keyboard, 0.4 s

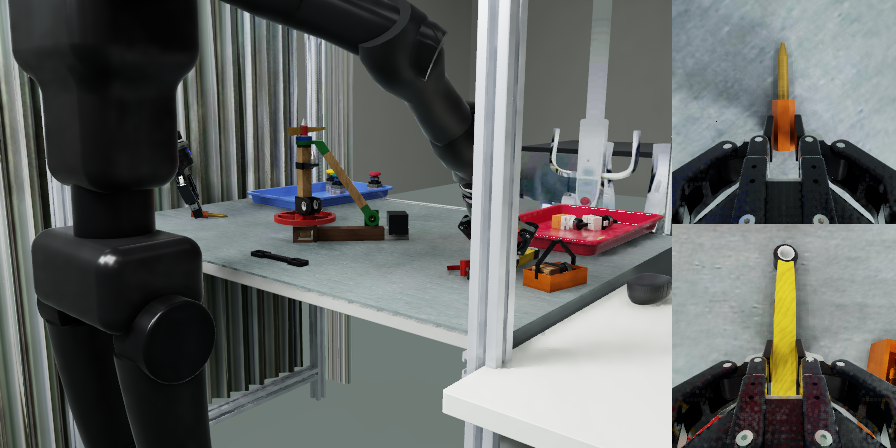R 290 272 1080, 36 83 44, 77 1 -64, 22. L -346 272 1596, 33 94 4, 10 0 -99, 20. Camera 289, 0 19 98, 100 1 0

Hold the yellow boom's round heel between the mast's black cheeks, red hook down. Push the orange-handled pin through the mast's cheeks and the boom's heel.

R> x9 L> x9
